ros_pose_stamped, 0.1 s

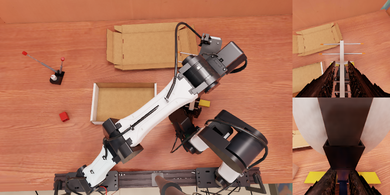R 325 -150 63, 93 -26 -27, -26 -97 2, 20. L 351 -152 274, 59 -18 -79, -28 -96 1, 29. Camera 38 30 885, 33 0 -95, -3 -100 -1
right_pose: {position: {x: 0.3255, y: -0.1503, z: 0.0633}, orientation: {x: 0.792, y: -0.098, z: 0.596, w: 0.088}}
right_gripper: {position: 0.0198}
left_pose: {position: {x: 0.3511, y: -0.1516, z: 0.2738}, orientation: {x: 0.935, y: -0.133, z: 0.324, w: 0.051}}
left_gripper: {position: 0.0288}

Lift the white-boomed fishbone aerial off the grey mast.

right_pose: {position: {x: 0.3253, y: -0.1493, z: 0.0612}, orientation: {x: 0.794, y: -0.099, z: 0.594, w: 0.088}}
right_gripper: {position: 0.0000}
left_pose: {position: {x: 0.3483, y: -0.1507, z: 0.2648}, orientation: {x: 0.938, y: -0.138, z: 0.317, w: 0.035}}
left_gripper: {position: 0.0281}
